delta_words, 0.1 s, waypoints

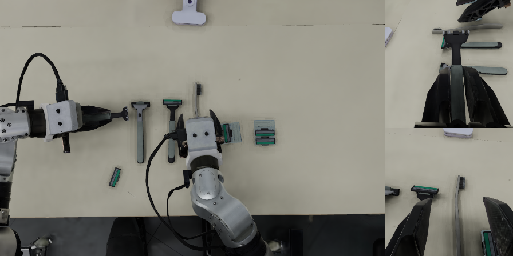R 5 789 171, -12 46 88, 99 -1 14, 52. L -164 746 163, 86 47 18, 12 16 -98, 13. Camera 852, 0 98 19, 100 0 0

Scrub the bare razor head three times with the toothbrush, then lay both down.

R down 4 tipaway 0 close 24 L near 1 ccw 1 close 13
